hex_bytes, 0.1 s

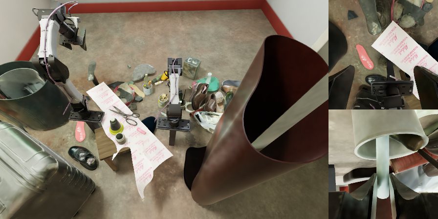R 128 1157 836, 30 89 -36, 90 -13 41, 16. L -507 650 858, 6 88 47, 99 -1 -12, 87. Camera 1264, 0 84 55, 100 0 0

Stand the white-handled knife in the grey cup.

800800800800800800FFF800800800800800800000
